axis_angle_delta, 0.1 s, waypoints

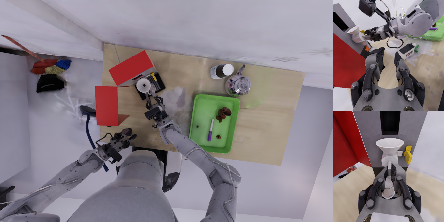R 387 13 180, 83 55 -1, 55 -83 0, 8. L 171 73 199, 63 -77 -12, -76 -58 -29, 24. Camera 435 -65 912, -18 -3 -98, 11 -99 1

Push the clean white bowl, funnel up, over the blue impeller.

right position: 0.2 0.1 0.0; rotation: 0.94 -0.11 -0.31 0.2; gripper: 0.0
left position: 0.0 0.0 0.0; rotation: 0.62 -0.58 -0.53 0.1; gripper: 2.4
